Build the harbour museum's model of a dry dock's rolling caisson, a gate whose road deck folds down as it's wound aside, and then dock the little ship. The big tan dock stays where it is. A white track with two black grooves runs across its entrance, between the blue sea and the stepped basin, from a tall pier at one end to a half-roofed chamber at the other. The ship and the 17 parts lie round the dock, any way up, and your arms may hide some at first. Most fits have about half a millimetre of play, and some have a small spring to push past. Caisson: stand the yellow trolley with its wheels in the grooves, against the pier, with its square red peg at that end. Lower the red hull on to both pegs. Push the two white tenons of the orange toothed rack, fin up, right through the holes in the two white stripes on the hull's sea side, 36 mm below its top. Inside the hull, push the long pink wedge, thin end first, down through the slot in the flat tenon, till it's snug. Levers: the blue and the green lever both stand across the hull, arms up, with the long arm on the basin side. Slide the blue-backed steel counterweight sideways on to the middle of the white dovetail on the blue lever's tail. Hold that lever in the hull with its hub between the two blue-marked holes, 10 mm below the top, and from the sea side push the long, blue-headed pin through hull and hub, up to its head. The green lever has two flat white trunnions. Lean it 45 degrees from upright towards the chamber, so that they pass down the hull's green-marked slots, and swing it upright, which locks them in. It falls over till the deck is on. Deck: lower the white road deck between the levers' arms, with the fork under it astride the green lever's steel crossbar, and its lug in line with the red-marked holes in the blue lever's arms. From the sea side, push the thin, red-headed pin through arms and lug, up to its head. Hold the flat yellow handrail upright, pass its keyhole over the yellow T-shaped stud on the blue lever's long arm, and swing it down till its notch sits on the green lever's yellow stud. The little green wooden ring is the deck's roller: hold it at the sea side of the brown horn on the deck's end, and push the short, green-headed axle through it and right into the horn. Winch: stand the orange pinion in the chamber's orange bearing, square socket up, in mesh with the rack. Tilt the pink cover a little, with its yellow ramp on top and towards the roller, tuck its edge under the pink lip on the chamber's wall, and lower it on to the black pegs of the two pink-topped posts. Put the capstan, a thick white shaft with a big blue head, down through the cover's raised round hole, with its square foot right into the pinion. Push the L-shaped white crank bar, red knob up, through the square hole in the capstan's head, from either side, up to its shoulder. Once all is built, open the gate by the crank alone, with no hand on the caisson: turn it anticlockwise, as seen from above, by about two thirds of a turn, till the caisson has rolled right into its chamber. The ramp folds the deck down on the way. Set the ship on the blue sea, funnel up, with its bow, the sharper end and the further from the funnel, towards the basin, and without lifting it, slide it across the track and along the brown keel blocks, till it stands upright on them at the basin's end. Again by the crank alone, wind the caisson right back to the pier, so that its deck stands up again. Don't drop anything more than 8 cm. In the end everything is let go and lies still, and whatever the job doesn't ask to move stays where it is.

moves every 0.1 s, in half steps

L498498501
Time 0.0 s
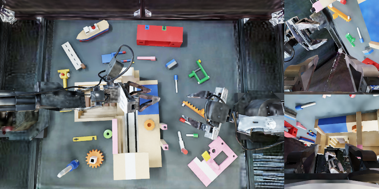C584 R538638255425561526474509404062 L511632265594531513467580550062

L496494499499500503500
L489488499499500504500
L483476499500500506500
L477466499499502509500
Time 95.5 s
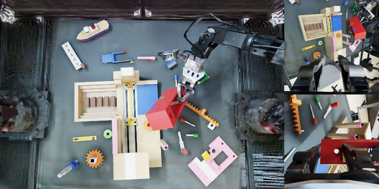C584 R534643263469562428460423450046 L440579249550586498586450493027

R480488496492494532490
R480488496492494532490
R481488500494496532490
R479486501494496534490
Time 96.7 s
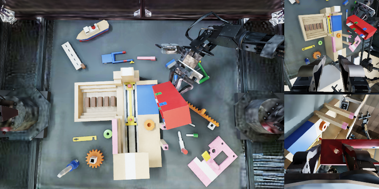C584 R524640266445538425509414449046 L440579249550586498586450493027

R487488506499502523490
R488488508499502523490
R493488504499502515490
R497492499498500507490
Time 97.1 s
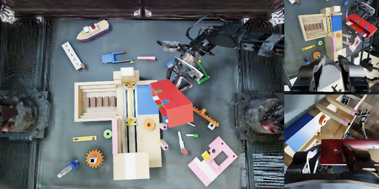C584 R523639268441533427517416448046 L440579249550586498586450493027

R499490496
R499490496
R501492496
R501492496
R499492496
R501492496
R501492496
R501492496
R499492496
R501492496
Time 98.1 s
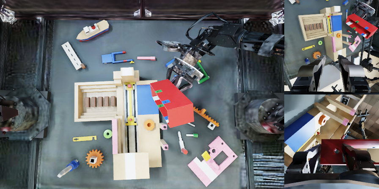C584 R523639268441533426518416448046 L440579249550586498586450493027

R499492496
R499492498
R493490504500502513490
R487488511504504524490
R485490518506506530490
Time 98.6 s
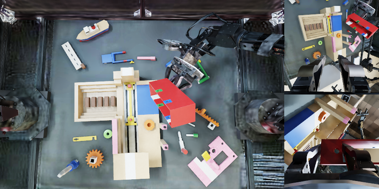C584 R521638269437529428525420446046 L440579249550586498586450493027

R484490520506508530490
R484488522506510530490
R484488522506510530490
R485490524506510530490
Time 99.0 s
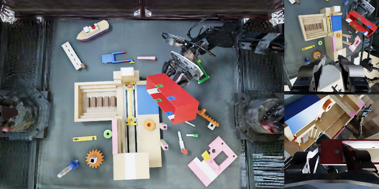C584 R519638272430522432535428441046 L440579249550586498586450493027

R487490523508510529490
R487490525510512528490
R488490527509514527490
R489490529509514527490
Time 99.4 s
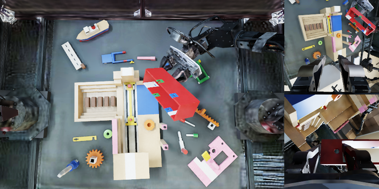C584 R516637277422514438543439433046 L440579249550586498586450493027

R491492528511514526490
R491494530513514525490
R491492530512514523490
R494492532512516523490
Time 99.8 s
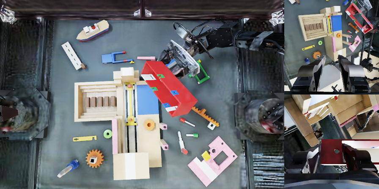C584 R514637283415506447545455423046 L440579249550586498586450493027

R494494534512516523490
R494494534513518521490
R496494533513518521490
R497496535515518520490
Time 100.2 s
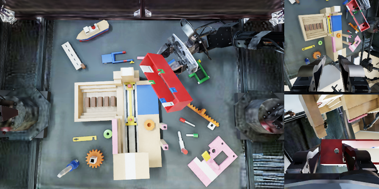C584 R513636289410499457541470414046 L440579249550586498586450493027

R498498537515520518490
R499496536515520518490
R499496536516520518490
R502498537516520516490
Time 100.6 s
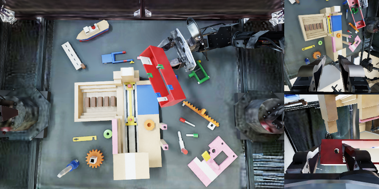C584 R512637296406494468533486407046 L440579249550586498586450493027

R504500537516520516490
R504498537515520514490
R504498532515518512490
R503498522509512508490
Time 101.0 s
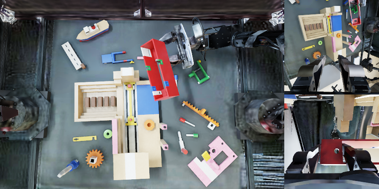C584 R513638302403491477523498403046 L440579249550586498586450493027

R504498518506510506490
R504496513506508506490
R505498515506508506490
R505496515504508507490
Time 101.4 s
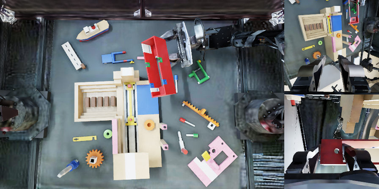C584 R513638305402489483517506402046 L440579249550586498586450493027

R505496515506510506490
R504496513504508505490
R503496508501504504490
R503496503
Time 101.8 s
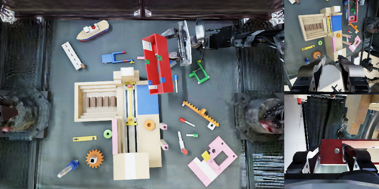C584 R513639307402488487512510401046 L440579249550586498586450493027

R503494501
R502494499
R502494499
R501494497
R502492499
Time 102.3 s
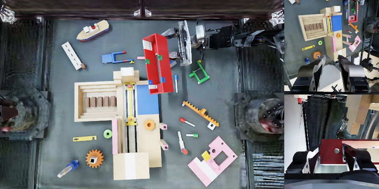C584 R513639307402487487512510401046 L440579249550586498586450493027

R502494499
R501496497
R501494497
R501496497
R501496497
R501494497
R501494497
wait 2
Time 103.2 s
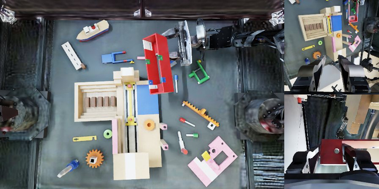C584 R514638307402487487512509401046 L440579249550586498586450493027

hold
hold
L509502501496492499535
L515506501494484500535
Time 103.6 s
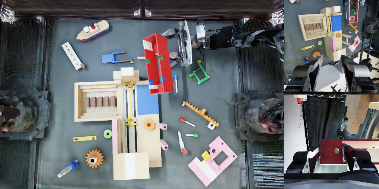C584 R514638307402487487512509401046 L441579249551586498586449496048

L527508504487474500522
L534510506485470499500
L537510509480464498500
L537512511480462498500
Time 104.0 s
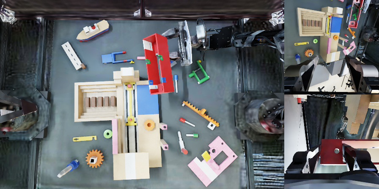C584 R514638307402487487512509401046 L446580249551586499585450518061

L538514513480460498500
L537514511480460498500
L538516513480460498500
L537516515478460499500
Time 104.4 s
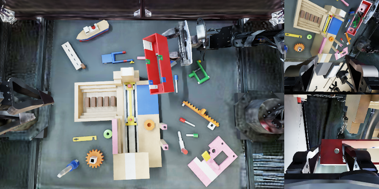C584 R514638307402487487512509401046 L452582250552585499578453541061

L535516518480460496500
L535516518480460496500
L535514516480462496500
L535516516480462496500
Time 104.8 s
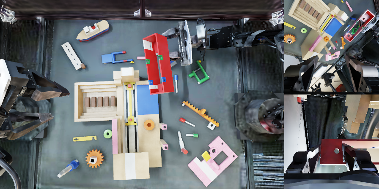C584 R514638307402487487512509401046 L459585253553585501565459565061

L533516516478460497500
L533516516478460497500
L533516516480460496500
L533514516479460494500
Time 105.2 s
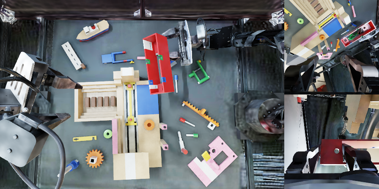C584 R514638307402487487512509401046 L466589255553585502543471585061

L532514519479460494500
L530516521479460494500
L530516521480462496500
L530516521480462496500
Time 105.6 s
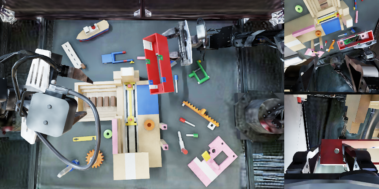C584 R514638307402487487512509401046 L472592258554584503521484596061

L530516520479462494500
L530512521480462492500
L528514520483464493500
L523512520484468495500
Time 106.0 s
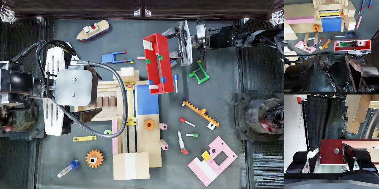C584 R514638307402487487512509401046 L478596260555584504498497600061

L518508517488476496500
L510502516494484496500
L508500512494486496500
L508500512494486496500
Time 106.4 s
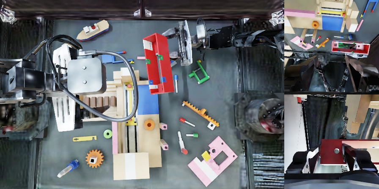C584 R514638307402487487512509401046 L480598262555583504488503599061

L509502514492484496500
L509502514492484496500
L509500514494484496500
L506498511496490495500
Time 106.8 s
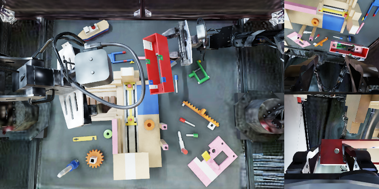C584 R514638307402487487512509401046 L482599263555583505479508597061

L501494508499496496500
L497494509
L496494508
L497492505
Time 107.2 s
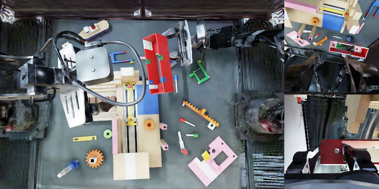C584 R514638307402487487512509401046 L483599263555583505478509597061

L497492505
L496494506
L496492506
L496492506
L496492506
L496492506
L498492507
L497490505
L499494503
L498494501
L500494500
L500494500
L498496501
L498496501
L500494500
L500494500
L500494500
L500496500
L500496500
L511502507492486496500
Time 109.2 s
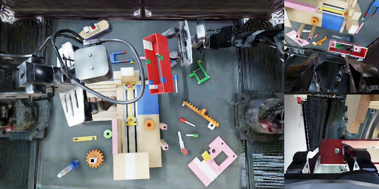C584 R514638307402487487512509401046 L482599264556583505477509597061

L519512513485472494500
L527522518480464496500
L529528522478462497500
L529528522478462497500
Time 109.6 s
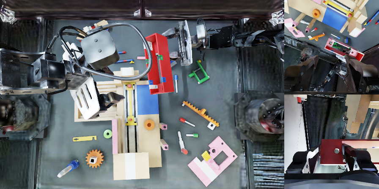C584 R514638307402486487512509401046 L486602266557582507460521589061

L529526522479462494500
L529526522479464494500
L529528522479464494500
L527530525477464495500
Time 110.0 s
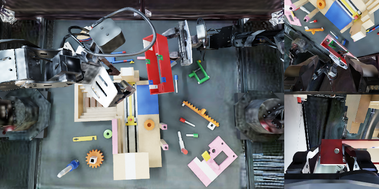C584 R514638307402486487512509401046 L492606270558581509439536571061

L527528523477464495500
L525530523477464495500
L523530524479464494500
L523530524479464494500
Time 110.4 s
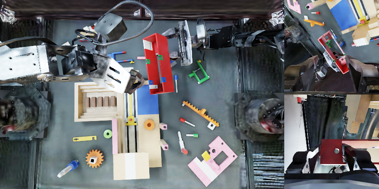C584 R514638307402486487512509401046 L496611274559580510428547551061

L523530524479464494500
L521530525477464495500
L522530527477464495500
L519528525479464494500
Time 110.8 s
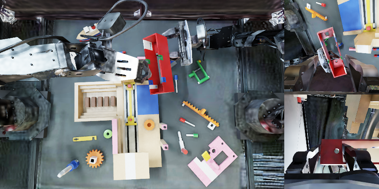C584 R514638307402486487512509401046 L499616278560580511421555526061

L518526523481466494500
L518524521484472495500
L515524520484474495500
L515526520486478496500
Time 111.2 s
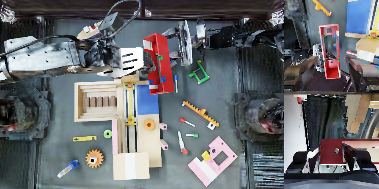C584 R514638307402486487512509401046 L503621282560579513420560501061

L516526518491482497500
L512518511495490497500
L511514507
L510514505
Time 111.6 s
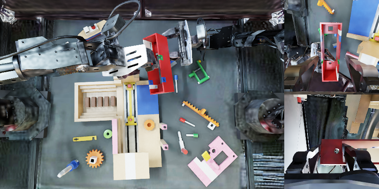C584 R514638307402486487512509401046 L505624283560579514421561494061

L510514505
L510512505
L508508506
L509508503
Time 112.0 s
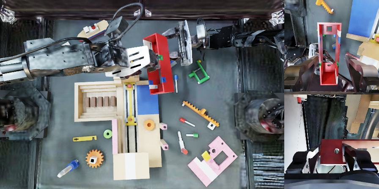C584 R514638307402486487512509401046 L507627284560579514421561493061

L511506507
L510502505
L508496504
L506490504
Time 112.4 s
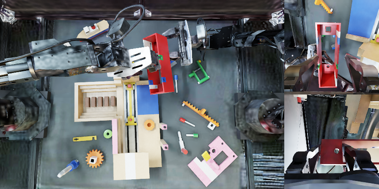C584 R514638307402486487512509401046 L507629284559579514421561493061

L505488503
L507488502
L507488502
L505490503
L506490504
L506490504
L506490504
L505490503
L505488503
L503492501
L503494501
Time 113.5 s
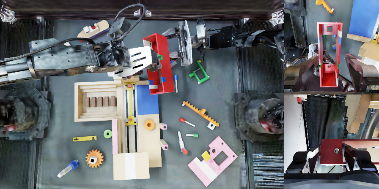C584 R514638307402486487512509401046 L508628284560579514421561493061

L503496501
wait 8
L500500500
L501496502
L502496499
hold
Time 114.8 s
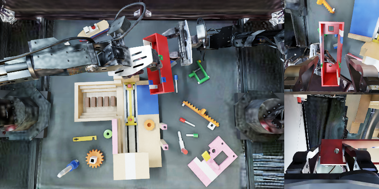C584 R514638307402486487512509401046 L508627284560579514421561493061

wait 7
L504504499
L506510500
L511510501
L509510503
L511510503
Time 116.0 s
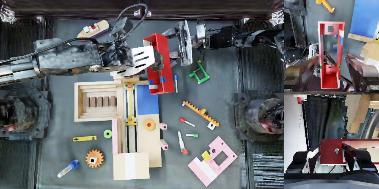C584 R514638307402486487512509401046 L510629285560579514421561493061

L511510501
L511510503
L511510503
L511510501
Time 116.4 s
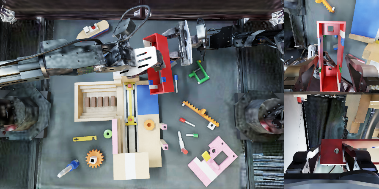C584 R514638307402486487512509401046 L511631285560579514421561493061

L509510501
L509508501
L508506499
L508504499
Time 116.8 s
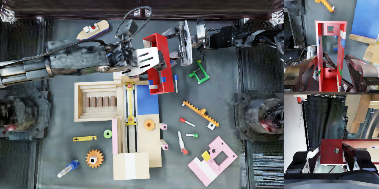C584 R514638307402486487512509401046 L513633286560579514421561493061

L506504500
L504502499
L504498499
hold
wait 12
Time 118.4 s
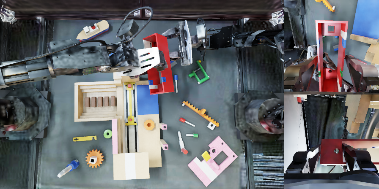C584 R514638307402486487512509401046 L513634286560579514421561493061

L500500500498500501460
L500500500498500501460
L498502501501500502460
L497504499501500502460
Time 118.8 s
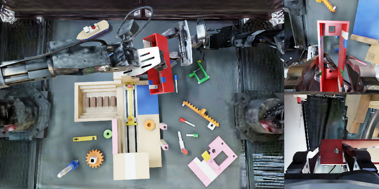C584 R514638307402486487512509401046 L513633286560578514422562493054

L497502499501500502460
hold
L498502501
hold
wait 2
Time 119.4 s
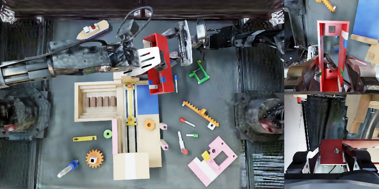C584 R514638307402486487512509401046 L513633286560579514421562493054

R500502500500500500514
R500502500500500500514
R500500500500500500512
hold
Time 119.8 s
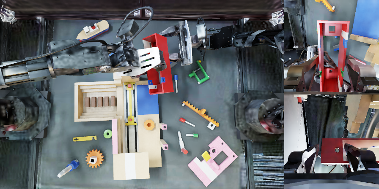C584 R514638307402486487512509401059 L513633286560579514421561493054

hold
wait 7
R515502501
R534508506
R531506504
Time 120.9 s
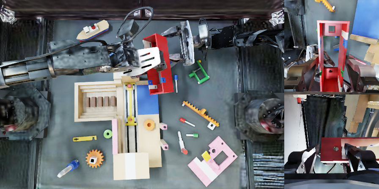C584 R516638308402486487512508401059 L513633286560579514421561493054

R532506508
R528506503
R530506502
R527504504
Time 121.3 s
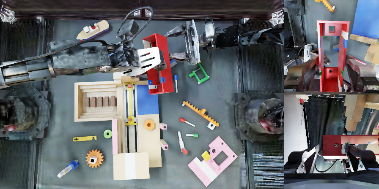C584 R521639308402486487512508401059 L513633286560579514421561493054

R522506503
R522506501
R522504501
R522506501
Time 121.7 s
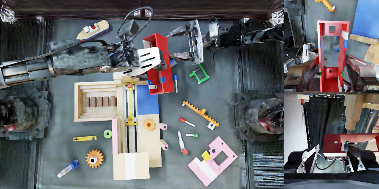C584 R524639309402486487512508401059 L513633286560579514421561493054

R517504501
R511504501
R506504500
R506502498
R504502501
R504502501
R504502501
R504502501
R504502501
R504502501
R504502501
R504502501
R504502501
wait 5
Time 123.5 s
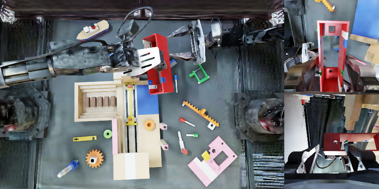C584 R526640309402486487512508401059 L513633286560579514421561493054

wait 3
R498500501498496494500
R496504501496492487500
R496506506492488477500
R496506512490484472500
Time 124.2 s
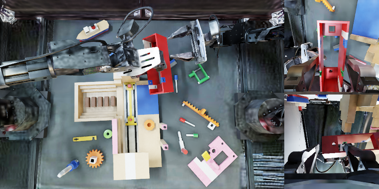C584 R526641308402495482518501402059 L513633286560579514421561493054

R504480526499486466500
R510456537511490465500
R513432533523494475500
R513420521527494487500
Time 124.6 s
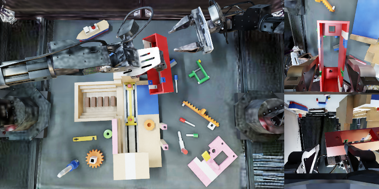C584 R528636312404512476525500403059 L513633286560579514421561493054

R510414511528494495500
R509412501529494499500
R506412492528492501500
R504412486528490501500
